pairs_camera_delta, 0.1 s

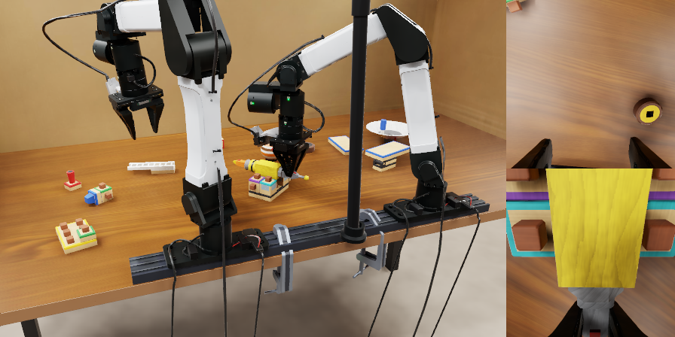R 92 6 1091, 3 92 39, 54 -35 77, 16. L -244 -85 998, 8 87 49, 83 -33 45, 48. Camera 517, -1 -92 -40

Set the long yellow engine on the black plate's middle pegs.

R: position x=+3 y=+4 z=+0 rotation rx=-0.1 ry=+0.0 rz=-0.9 grip=-16 | L: position x=+0 y=+0 z=+0 grip=+1
